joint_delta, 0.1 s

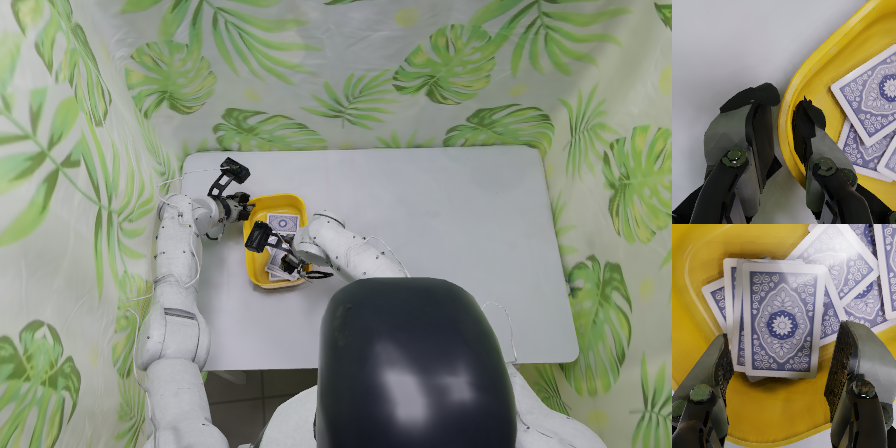R joints -29 -104 26 -40 -54 -19 58, 471 166 59, 16 40 -90, 93 -36 1, 59. L joints 35 -71 -65 -30 61 -41 -36, 616 271 52, 46 -43 -78, -57 -82 11, 8. Camera 55 43 1251, 39 0 -92, -2 -100 -1

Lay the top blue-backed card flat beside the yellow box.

R509469494560494502492510 L500500500500500500500492
